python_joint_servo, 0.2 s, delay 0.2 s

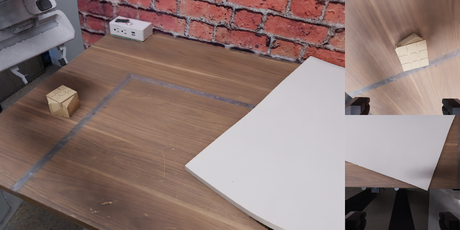R joints 0 -37 1 -159 -1 120 46, 326 -248 301, -2 -3 -100, 1 -100 3, 78. L joints 23 39 17 -91 -28 104 32, 525 574 143, -11 -44 -89, 90 -42 9, 77. Camera 73 54 546, 69 30 -66, 40 -92 0
right.servo_j([0.006, -0.654, 0.016, -2.778, -0.020, 2.100, 0.802])
right.gripper.move(0.078)
left.servo_j([0.394, 0.680, 0.303, -1.588, -0.483, 1.813, 0.561])
left.gripper.move(0.077)

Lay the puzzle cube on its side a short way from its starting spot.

left.servo_j([0.471, 0.858, 0.292, -1.351, -0.557, 1.700, 0.424])
left.gripper.move(0.078)
